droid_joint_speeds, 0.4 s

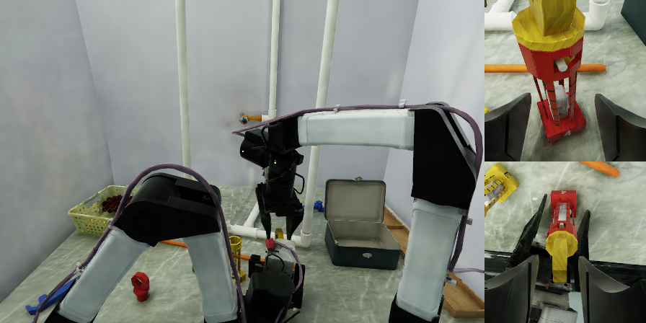R joints 50 93 83 -72 8 43, 192 -78 154, 22 3 -98, 11 -99 0, 39. L joints -87 128 46 71 -72 -9, 189 -84 39, 97 -23 -5, -23 -97 -1, 64. Camera -321 -11 520, 94 3 -35, 3 -100 0

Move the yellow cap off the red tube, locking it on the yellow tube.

[0.00, 0.00, 0.00, 0.00, 0.00, 0.00, 0.57, 0.01, -0.02, -0.05, 0.04, 0.01, 0.01, 0.28]
